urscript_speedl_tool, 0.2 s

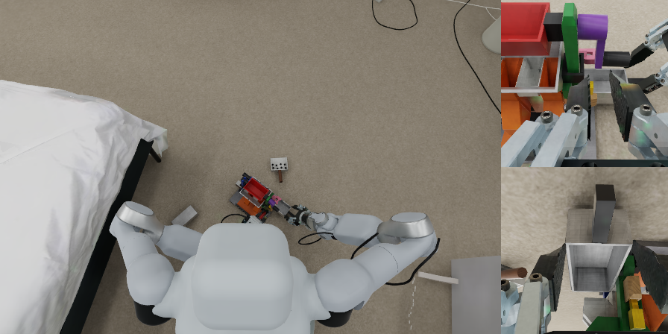R 186 1436 292, -42 83 37, -63 3 -78, 56. L 62 1305 257, 57 48 67, 76 0 -64, 18. Camera 1495, 0 94 34, 100 0 0

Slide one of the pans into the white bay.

speedl(in_tool([0.036, 0.000, -0.010, 0.00, -0.05, 0.00]), a=5) # right
rq_move(217) # right
speedl(in_tool([0.000, 0.000, 0.000, 0.00, 0.00, 0.00]), a=5) # left
rq_move(208) # left
